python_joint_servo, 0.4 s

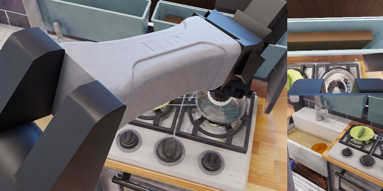R joints -30 100 74 -29 -18 -23, 380 -175 111, 62 0 -78, -1 -100 -1, 11. Camera -10 -146 628, 54 16 -83, 28 -96 0
arm.servo_j([-0.517, 1.748, 1.295, -0.513, -0.311, -0.404])
arm.gripper.move(0.011)

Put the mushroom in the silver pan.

arm.servo_j([-0.525, 1.757, 1.298, -0.509, -0.323, -0.426])
arm.gripper.move(0.003)
